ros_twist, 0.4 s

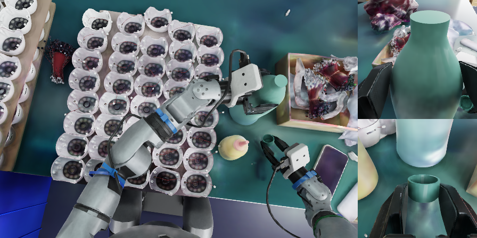R 278 -262 41, 74 54 -40, 60 -80 1, 30. L 369 -197 195, 25 -96 -15, -97 -26 1, 71. Camera 158 14 714, 22 -3 -98, 12 -99 6

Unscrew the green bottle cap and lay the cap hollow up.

right_twist: {linear: {x: -0.001, y: 0.000, z: -0.012}, angular: {x: 0.00, y: 0.01, z: 0.00}}
right_gripper: {position: 0.015}
left_twist: {linear: {x: 0.000, y: 0.000, z: 0.000}, angular: {x: 0.00, y: 0.00, z: 0.00}}
left_gripper: {position: 0.055}
